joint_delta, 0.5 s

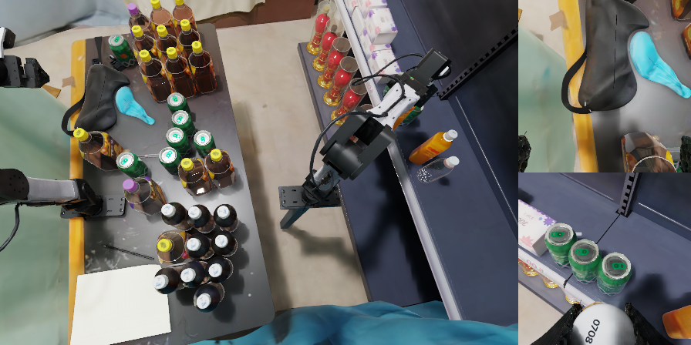R joints -48 84 66 -20 5 -1, 281 -692 212, 46 -64 -62, -78 -63 7, 29. L joints 13 76 99 -84 6 11, 272 404 313, 48 0 -88, -1 -100 -1, 94. Camera -206 -141 896, 32 -5 -95, -6 -100 4

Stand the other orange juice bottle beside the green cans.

R394663537815590593471
